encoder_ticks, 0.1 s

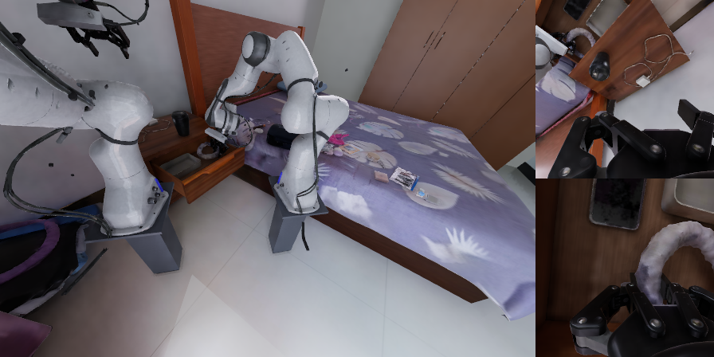R joints 18 55 14 -108 21 164 41, 493 39 -130, -8 29 -95, 60 78 18, 37. L joints 4 -62 9 -161 2 127 7, 350 365 397, 48 -2 -87, 0 100 -2, 88. Camera -507 3 538, 71 -25 -65, -22 -97 12
2252,2675,2209,815,2286,3919,2511,37,2090,1338,2146,215,2075,3496,2128,88

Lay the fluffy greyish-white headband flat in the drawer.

2257,2704,2207,839,2287,3910,2517,0,2090,1338,2146,215,2075,3496,2128,88
